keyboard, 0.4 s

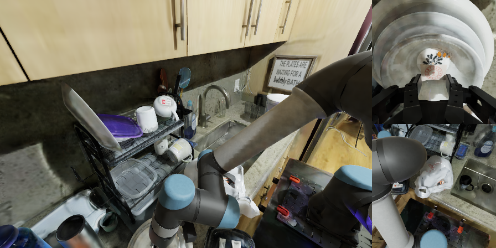R -111 576 194, -30 95 -8, 26 0 -97, 40. Camera 800, -1 51 86, 100 3 0

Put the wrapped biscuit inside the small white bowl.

> d1 f2 x1
